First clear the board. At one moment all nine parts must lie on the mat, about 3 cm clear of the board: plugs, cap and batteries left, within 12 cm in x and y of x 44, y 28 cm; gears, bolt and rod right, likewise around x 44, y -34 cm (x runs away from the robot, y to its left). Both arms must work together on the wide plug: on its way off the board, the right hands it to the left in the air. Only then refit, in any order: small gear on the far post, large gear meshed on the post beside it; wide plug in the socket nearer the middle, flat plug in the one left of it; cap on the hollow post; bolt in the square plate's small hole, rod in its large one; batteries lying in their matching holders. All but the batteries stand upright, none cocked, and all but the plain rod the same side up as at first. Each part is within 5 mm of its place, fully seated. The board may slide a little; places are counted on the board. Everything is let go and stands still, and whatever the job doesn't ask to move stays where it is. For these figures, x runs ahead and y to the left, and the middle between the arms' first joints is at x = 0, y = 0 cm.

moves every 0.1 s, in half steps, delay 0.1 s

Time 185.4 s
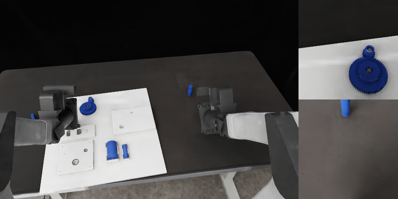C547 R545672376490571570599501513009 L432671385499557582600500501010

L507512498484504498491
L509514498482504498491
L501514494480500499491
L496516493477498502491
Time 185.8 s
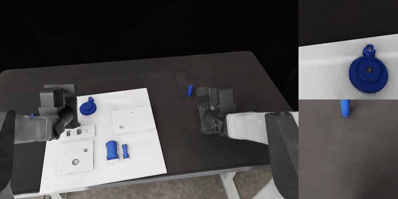C547 R545672376490571570599501513009 L432671385499560580600500501010

L498516491475500502491
L499518487473500499491
L501518488479500501490
L501516488484500500490
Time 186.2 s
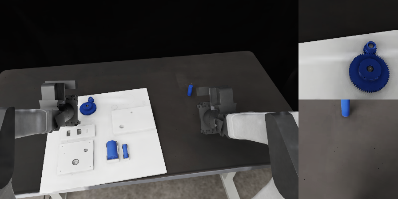C547 R545672376490571570599501513009 L432671385499566575600500501010

L501516488487500501490
L499516487487500501490
L499516487489500501490
L501516488489500501490
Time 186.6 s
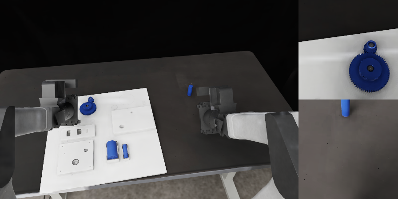C547 R545672376490571570599501513009 L432671385499568573600500501010

L499516487490500499490
L501516488492500500490
L501514488494500500490
L499514487494500500490
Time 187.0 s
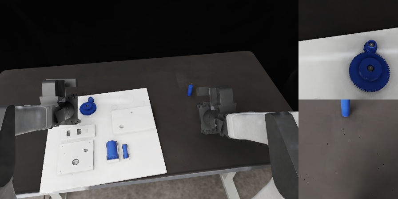C547 R545672376490571570599501513009 L432671385499569572600500501010

L501514488494500500490
R500472506504500499491 L499506496498500501525
R498442514508500500491 L498496501502500500525
R498424518510500501491 L497490505504500501523
R494400517512500501491 L497474514510500501500
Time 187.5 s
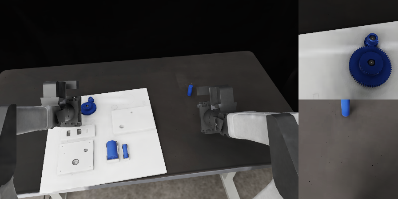C547 R545669376490571570599501513009 L432674383499572569600500501034

R492396508508500502491 L497464520514500502500
R489406493 L498462522516500502500
R463430482494492499491 L497440514518500501500
R439454472490484498491 L497418505520500501500
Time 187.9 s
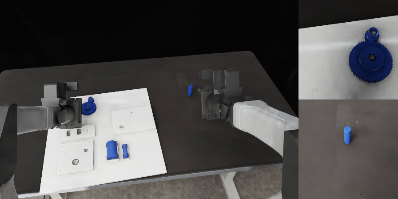C547 R544653380489566575599501514009 L432675382499573568600500501035

R428470467488480497491 L498402500520500501500
R424486464487482495491 L485384494522502502500
R427494471489484495491 L471378491522504502500
R421502476491482496491 L461382484520508501500
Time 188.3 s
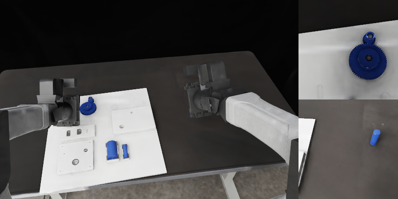C547 R531649376480569570597501526009 L432667380500572570600500501035

R450506485493490496491 L465406491518508502500
R450508487493490494491 L452424494516512504500
R443504488493490494491 L441436495515518506500
R424500489493486494491 L427436494515524506500
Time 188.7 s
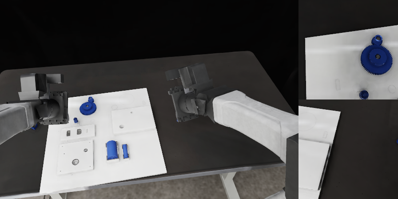C547 R520651372475573564593501535009 L425660376501572570600499500035

R438498491497488497491 L437430503519520507500
R443498490497488497491 L440430508521524507500
R443498490497488495491 L441436506520528509500
R426496490497486495491 L430444501518532509500
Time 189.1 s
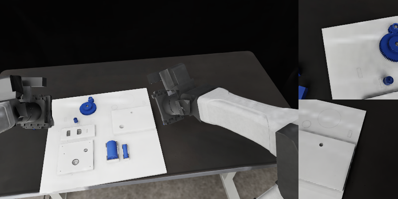C547 R509651369470575560590500544009 L414660371506574567600497494035

R438494491497488497491 L437450505518524509500
R439494489497488497491 L437462505516526508500
R437496488497486497491 L436474500514528510500
R423498487497484495491 L428480498512530509500
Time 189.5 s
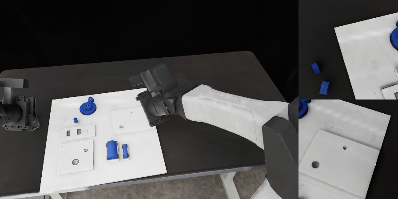C547 R498651367466576555585500553009 L404658369512573567599497486035

R439500487497486497491 L438474501514524510500
R437498486497486497491 L450474504514522510500
R437498486495486497491 L460478502515522508500
R419498486495482497491 L458484502515522508500
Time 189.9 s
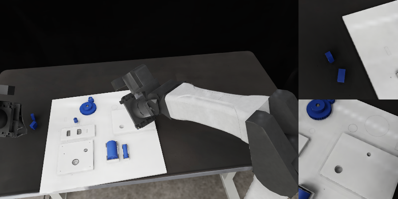C547 R487651365462577551580499560009 L395661365518575564597495478035

R408498479495478497491 L464480505515516508500
R409500475495476495491 L470472511516510510500
R413502476493478494491 L482462522517510513500
R415502476493476494491 L487458528519508513500
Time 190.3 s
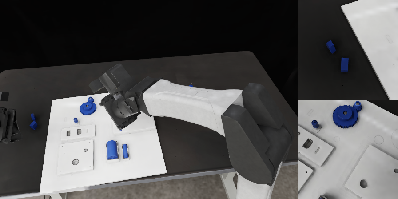C547 R473651363458579545573499569009 L391664362523575562596492474035

R414504474493474494491 L484458529519506513500
R416504473493474494491 L484460529518506511500
R415508470493472494491 L485460527518504511500
R417510471491472494491 L486464523516502510500
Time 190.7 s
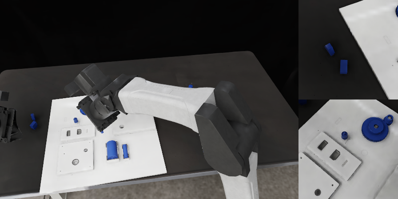C547 R458651360454580539564500577009 L391663363523574563596494472035

R419512471492472492491 L490476514510502509500
R448512477494480492491 L494484507507500506500
R472532479494486492491 L497490503
R495548480494490492491
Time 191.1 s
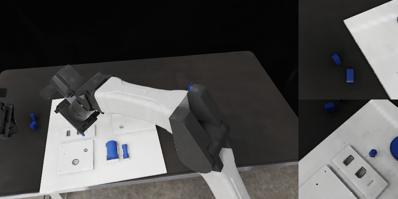C547 R446652357451581532555501584009 L389659365521571567595500470035

R495558486494492492491
R493562488496494493491 L503504497
R490558489495494495491 L503504497
R488542491499494498491 L503504497
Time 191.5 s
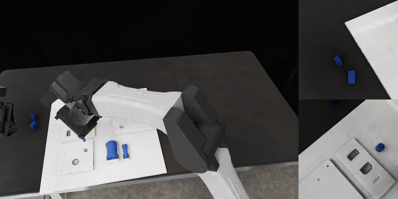C547 R446657356453584529553501585009 L389659366521571568595500470035

R487534495 L503504497
R488530497 L503504497
R491532496 L503504497
R493536496 L503504497
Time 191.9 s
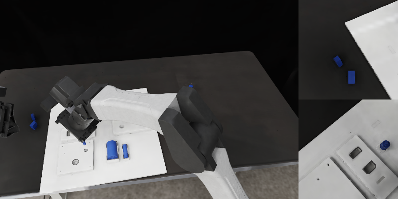C547 R445661355454584528553501585009 L389658366521571568595501470035

R493536496 L503504497
R491534496 L501504496
R491528496 L501506496
R491524496 L501504496
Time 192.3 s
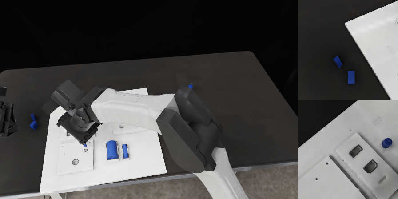C547 R446663355454584528553501585009 L389658366521571568595501470035

R491520496 L501504496
R493518496
R493518494
R493518494
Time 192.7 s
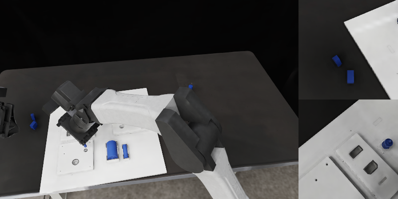C547 R445664356453584528553501585009 L390659365521571567595500470035

R495518495
R497514495
R500506498
hold
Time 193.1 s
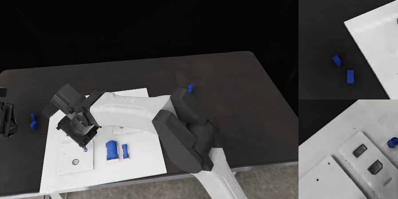C547 R445666355453584527551501586009 L390659365521571567595500470035

R498494501
R500494502
R500496502
R500496502
R500496502
R500496502
R500496502
R500496500
R500496502
R500496502
R500496502
R500496502
R500496502
R500496502
R500496500
R502504499 L504500526502500500500
R503510497 L508498550504500501500
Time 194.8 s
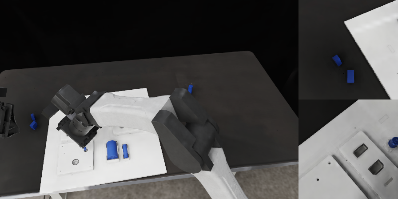C547 R445667355453584527551501586009 L390659365521571567596500471035

R509516498 L516506576
R515522500500502498491 L517516597506502501500
R516520502503504497491 L513524596
R508514494500500498491 L507550570
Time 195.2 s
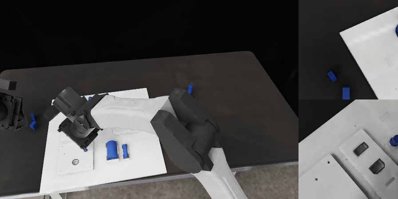C547 R445669355453584527551501586009 L394660374522571567595500468035

R505510487496498499491 L502566548500496500500
R505506489 L494556532
R509506498499500498491 L493556519
R511508505501504496491 L495552511
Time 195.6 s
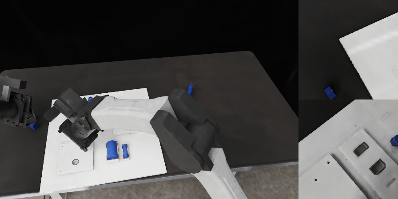C547 R445669355452584527551501586009 L396666380522571567595500469035

R504508499499500498491 L497546512
R498508491496498499491 L497544512
R500508498499500498491 L497536512
R502508507501504496491 L498528510
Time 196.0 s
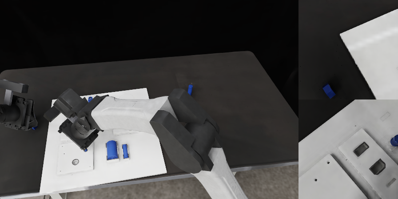C547 R445669355452584527551501586009 L395670380521571567595500470035

R497508503499502498491 L498524510
R492508498496498499491 L500524508
R495510503499500498491 L500524506
R497510512501504496491 L500524506
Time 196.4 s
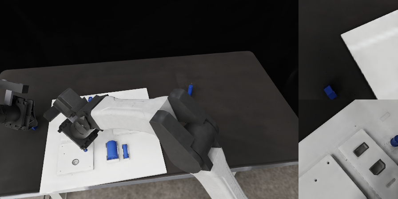C547 R444669355453584527551501586009 L395671381521570568595501470035

R499510506505502505491 L501522504
R498512501507500512491 L501514502
R500512498512500519491 L500504502
R505508497513500522491
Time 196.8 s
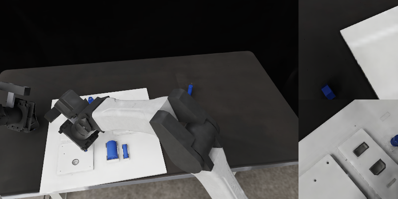C547 R445670355451582529551501586009 L395674381522571567595499470035

R505508495514500524491
R509510496513500524491
R507510496509500515491
R505510497504500507491
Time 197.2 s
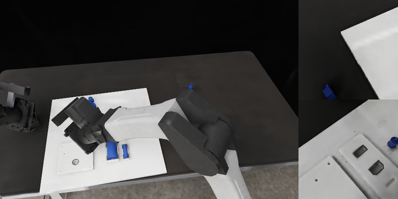C547 R445670354441573535551501586009 L395674381521571567595500470035

R505510495
R507510496
R507510498
R507510496
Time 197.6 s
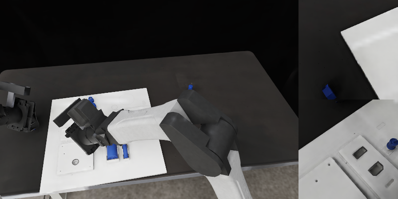C547 R445670354439571535551501586009 L395674381521571567595500470035

R507510496
R505510495
R505510497
R507510498
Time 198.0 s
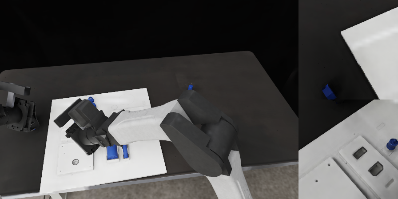C547 R445670354438570536551501586009 L395674381521571567595500470035

R507510498 L500500500500500500465
R505510497 L500500500500500500465
R505510495 L500500500500500500479
R505510495 L500500500500500500492
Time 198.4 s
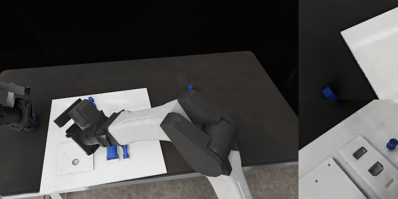C547 R445670354438570536551501586009 L395674381521571567595500470009

R505510497 L500500500500500500492
R505510497 L500500500500500500492
R507510498
R505510497
R505510497
R505510495
R502498500500500500522
R499488506501502502522
R499488504501502502520
R495484505
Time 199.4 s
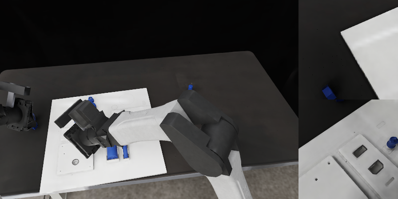C547 R446671354439570536551501586031 L395674381521571567595500470009

R504452499503500505500 L497458505503500503492
R516420494504502507500 L493416513509500504492
R540406498504506507500 L499388512509500504492
R556396506504510507500 L503364511511500507492
R562408516503512505500 L508364508511500505491
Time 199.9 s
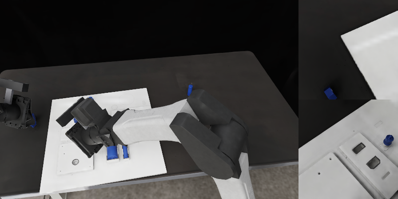C547 R449665353438570536551501586031 L395668382521570568595500470009

R574436533500518502500 L534400494501492502491
R583462540499522498500 L554442481494482499492
R589476541497524497500 L571470471486474497492
R563478528499516498500 L554486473487478495492
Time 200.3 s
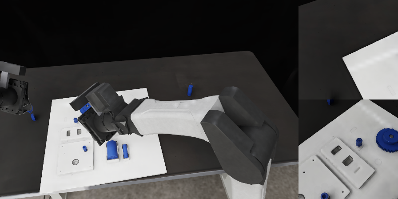C547 R460657358440568542558501581031 L400653383517568571596504473009

R560472532500518500500 L551492476488472497492
R561466536501520502500 L555492479492468498492
R574466543501524502500 L567492474492462500491
R559468536503520503500 L554482489498472501492
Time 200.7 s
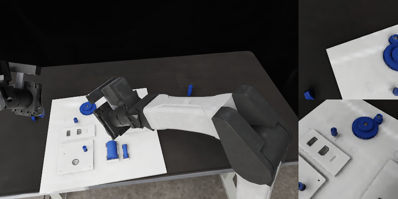C547 R470657363446570546565501576031 L411655379511574566598501483009

R561470538503520503500 L550476496501470502491
R563474537503522503500 L549478496501464502491
R574474543503524503500 L558482490500460502491
R557472537503520505500 L548482491502468500491
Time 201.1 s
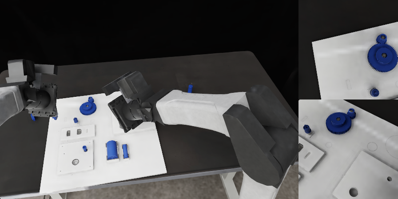C547 R480657369451570551572501569031 L422655377503577564600502494009

R558470539503520505500 L545486493502468500491
R560472540503520505500 L541494492500466500491
R572472543503524503500 L547500493498462501491
R555472535503518503500 L539500493498470500491
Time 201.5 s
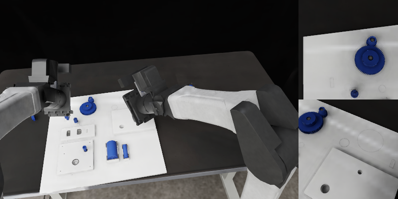C547 R490656376456570556579501561031 L432654377494577563600503506009

R557474537503518503500 L521522491494478500491
R558476539503520503500 L499544489494484500491
R569478546503522503500 L493564488491488502491
R554478539503518503500 L495556488493492502491
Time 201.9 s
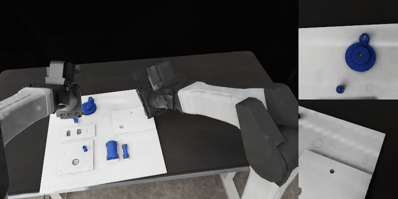C547 R500656382463570560585501552031 L438658375489579561599503514009

R556480541504518501500 L496538499
R555482543504518501500 L497518512
R564484549502520500500 L498512516506498500491
R553484544502516500500 L499512512
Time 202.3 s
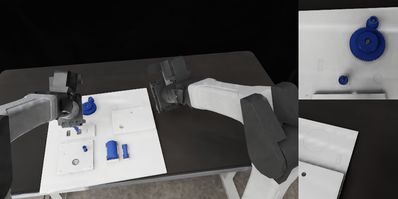C547 R510656388469570564590501543031 L437665373487581557599505516009

R556482549504518501500 L500516508
R556480549504518501500 L499514506
R564476556504520501500 L499514506
R549476550504516501500 L499510506
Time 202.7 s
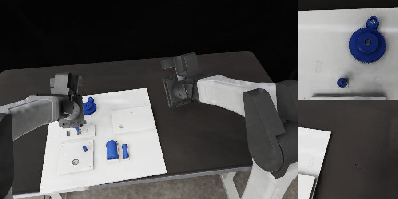C547 R520657394476571566594501533031 L437667374487580558599505516009

R554476549504516501500 L499508506
R551478544502514500500 L499504506
R551480544502514500500 L499504506
R547480541502514500500 L499504504
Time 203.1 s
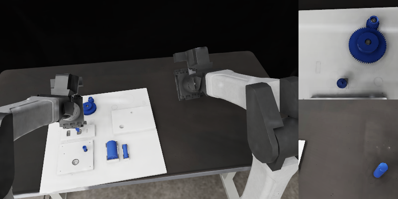C547 R529656400482570569597501524031 L437667374487580558599504516009

R535482532502510500500 L499504504
R527484525502508500500 L500504502
R522488520500508500500
R522488520500508500500
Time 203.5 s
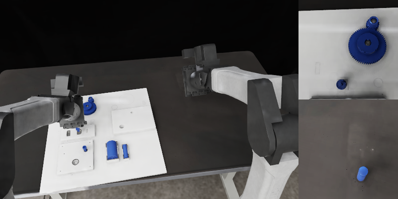C547 R536656404486570570598501519031 L437668374487580558599504516009

R524488520500508500500
R522486520500508500500
R520486519500506500500
R520484519500506500500
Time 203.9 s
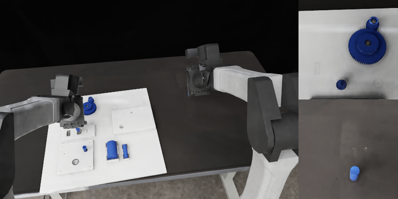C547 R539657405488571569599501516031 L437668374487580559599504516009

R518484517502506500500
R513484516
R505484514
R501484513
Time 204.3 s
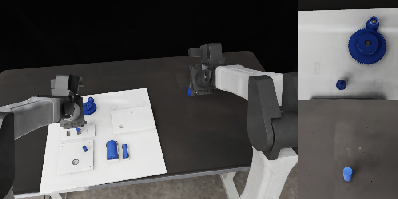C547 R541658405490572569599501514031 L437668374487580559599504516009

R501484513
R501484513
R501484513
R502488509
R503496503
